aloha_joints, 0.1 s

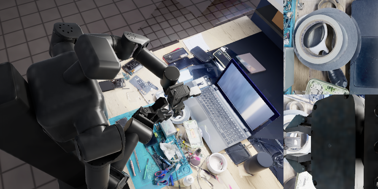R joints 14 -14 32 -125 -33 43 -50, 379 -67 128, 79 0 -62, 0 -100 0, 21. L joints -63 6 -87 -68 149 27 80, 416 -67 126, 0 1 -100, 0 -100 -1, 34. Camera 33 -476 1231, 21 46 -87, 91 -41 0
[-1.105, 0.105, -1.510, -1.187, 2.593, 0.464, 1.394, 0.32, 0.243, -0.243, 0.552, -2.179, -0.570, 0.745, -0.865, 0.19]

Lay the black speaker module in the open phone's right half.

[-1.120, 0.100, -1.506, -1.156, 2.603, 0.494, 1.391, 0.32, 0.267, -0.273, 0.557, -2.196, -0.569, 0.726, -0.851, 0.05]
